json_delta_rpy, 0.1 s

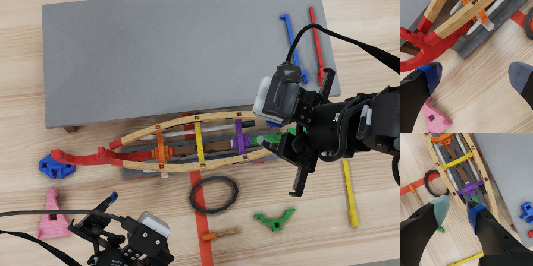R 284 -97 211, 24 51 -82, 90 -43 0, 22. L 217 104 96, 77 -23 -59, -55 -72 -43, 72. Camera 130 14 824, 26 -3 -97, -12 -99 0

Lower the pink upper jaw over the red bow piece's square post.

{"left": {"position": {"x": -2.0, "y": 13.0, "z": -3.0}, "rotation": {"roll": -1.9, "pitch": 0.8, "yaw": 3.3}, "grip": 0.73}}
